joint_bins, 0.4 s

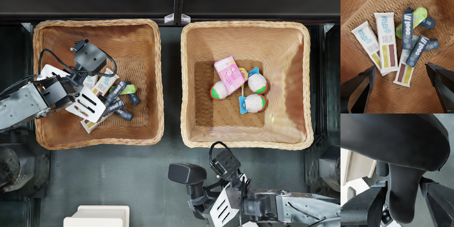R joints 6 -8 39 4 13 69, -59 -44 143, -9 69 -71, 38 -64 -67, 38. L joints 34 -12 28 6 62 -24, 194 214 158, 19 -13 -97, -59 -81 -1, 63. Camera 115 20 801, 5 0 -100, 1 -100 0

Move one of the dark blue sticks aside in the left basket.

130 126 146 147 59 133 0 128 128 128 128 128 128 255
